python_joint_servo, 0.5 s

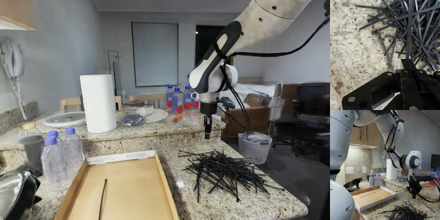R joints -2 11 -6 -122 2 134 -60, 562 -80 115, -1 0 -100, -78 62 1, 4. Camera 21 402 426, 87 -43 -25, -44 -90 -2
arm.servo_j([-0.030, 0.190, -0.112, -2.133, 0.030, 2.346, -1.042])
arm.gripper.move(0.004)

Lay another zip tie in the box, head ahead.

arm.servo_j([-0.018, 0.165, -0.081, -2.168, 0.019, 2.359, -1.116])
arm.gripper.move(0.000)
